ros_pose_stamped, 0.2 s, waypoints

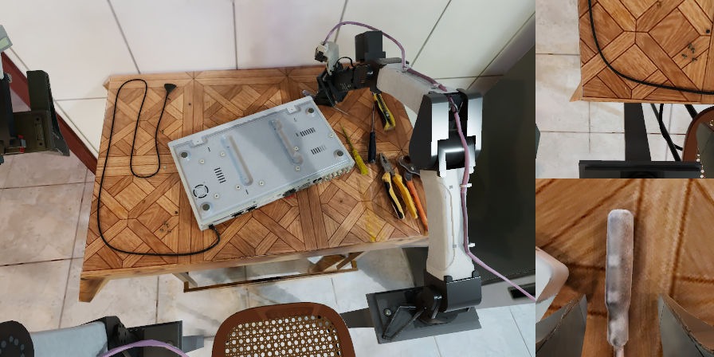R 602 -206 19, 48 59 -65, 77 -63 -1, 39. L 274 354 316, 47 0 -89, 2 -100 1, 87. Camera 2 66 694, 45 -11 -89, -13 -99 5
right_pose: {position: {x: 0.6017, y: -0.2061, z: 0.0189}, orientation: {x: -0.820, y: -0.387, z: -0.379, w: 0.183}}
right_gripper: {position: 0.0394}
left_pose: {position: {x: 0.2742, y: 0.3540, z: 0.3161}, orientation: {x: 0.971, y: 0.011, z: 0.240, w: 0.005}}
left_gripper: {position: 0.0870}

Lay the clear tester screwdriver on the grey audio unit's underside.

right_pose: {position: {x: 0.6021, y: -0.2070, z: 0.0199}, orientation: {x: -0.821, y: -0.387, z: -0.380, w: 0.180}}
right_gripper: {position: 0.0334}
left_pose: {position: {x: 0.2743, y: 0.3540, z: 0.3161}, orientation: {x: 0.971, y: 0.011, z: 0.240, w: 0.005}}
